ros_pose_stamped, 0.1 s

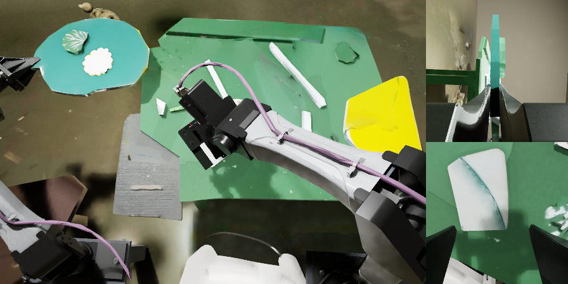R 267 7 38, 29 23 -93, 64 -77 2, 87. L 478 505 38, 81 -59 -3, 4 0 100, 9. Camera 57 -5 714, 31 4 -95, 5 -100 -3
right_pose: {position: {x: 0.2669, y: 0.0069, z: 0.0376}, orientation: {x: -0.922, y: -0.338, z: -0.181, w: 0.058}}
right_gripper: {position: 0.0870}
left_pose: {position: {x: 0.4777, y: 0.5048, z: 0.0384}, orientation: {x: 0.636, y: 0.334, z: 0.309, w: 0.624}}
left_gripper: {position: 0.0088}

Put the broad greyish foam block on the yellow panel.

right_pose: {position: {x: 0.2699, y: 0.0186, z: 0.0338}, orientation: {x: -0.915, y: -0.352, z: -0.186, w: 0.067}}
left_pose: {position: {x: 0.4786, y: 0.5062, z: 0.0424}, orientation: {x: 0.635, y: 0.334, z: 0.312, w: 0.623}}
left_gripper: {position: 0.0000}
